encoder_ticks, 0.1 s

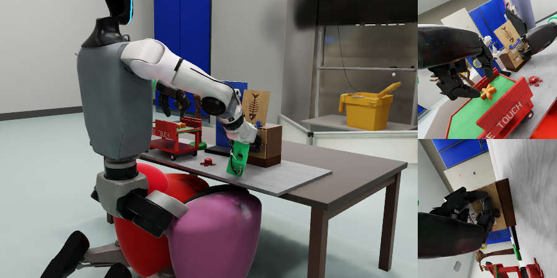R joints -49 -38 96 43 -76 26 -45, 403 -151 71, 92 -20 -35, 8 95 -31, 0, tips 7 84 126, 5 93 121, -42 41 60. L joints -48 78 -70 -23 29 5 4, 290 128 161, 32 12 -94, -41 91 -2, 38, tips 3 -62 131, -1 -109 127, -42 -40 59. Camera -521 -933 352, 66 72 -20, 74 -67 0
1495,1615,3136,2532,1187,2345,1535,0,7,84,126,5,93,121,-42,41,60,1499,2938,1249,1783,2378,2101,2096,38,3,-62,131,-1,-109,127,-42,-40,59

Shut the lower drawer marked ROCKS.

1492,1616,3135,2528,1186,2350,1541,0,7,84,126,5,93,121,-42,41,60,1499,2938,1249,1783,2378,2101,2096,44,3,-62,131,-1,-109,127,-42,-40,59
